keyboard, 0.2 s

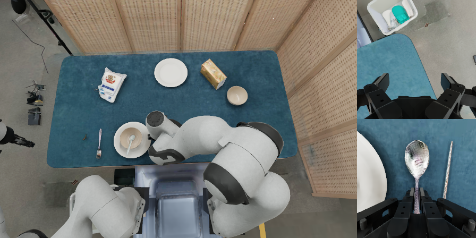R -82 1066 245, 0 100 -2, 100 0 9, 7. L -698 915 198, 0 100 -1, -94 0 33, 85. Camera 1107, 1 95 32, 100 -1 0

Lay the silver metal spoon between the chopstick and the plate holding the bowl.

R> a1 f6 s1 x7
